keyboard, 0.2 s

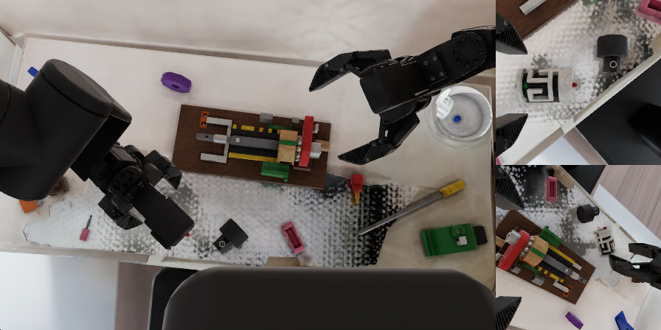R 107 695 212, -59 79 -13, -38 -14 91, 100. L -150 793 108, 9 99 -10, -69 -1 -72, 74. Camera 855, 0 98 21, 100 0 0

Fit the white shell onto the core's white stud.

R> x1 L> d1 f17 s3
